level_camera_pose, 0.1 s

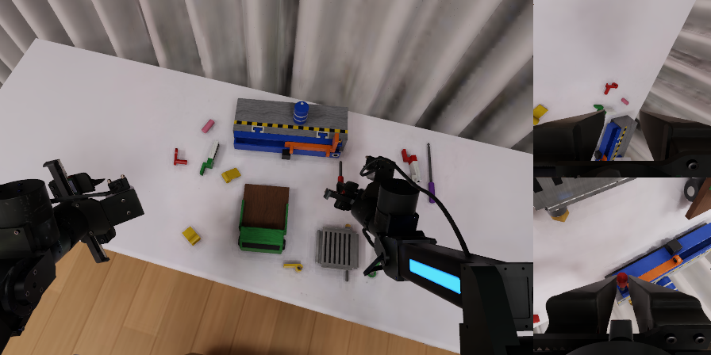R 165 706 276, -28 64 72, -86 -49 10, 11. L -276 564 210, 7 70 71, -25 -67 70, 38. Camera 763, 0 92 39, 100 0 0
R541677319472564572414451510011 L431641303507570571475433570038

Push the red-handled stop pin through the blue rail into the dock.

R540682320472562573414449509000 L431641303507570571476433570037
